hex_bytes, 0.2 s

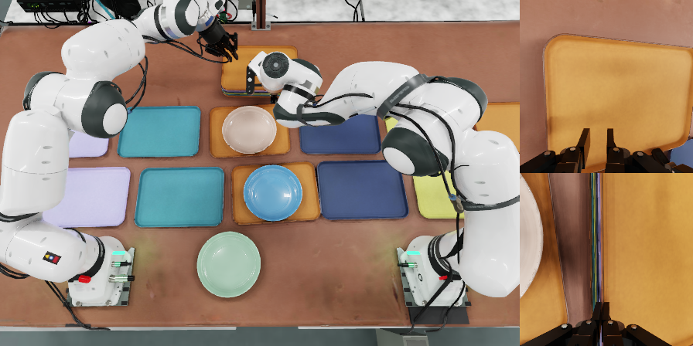R 45 978 712, 1 90 44, 1 -44 90, 4. L -106 917 812, 43 90 0, 90 -43 2, 22. Camera 1043, -1 93 36, 100 1 0

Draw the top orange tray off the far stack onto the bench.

7FD85176C800800800FF9800800800800800800C11
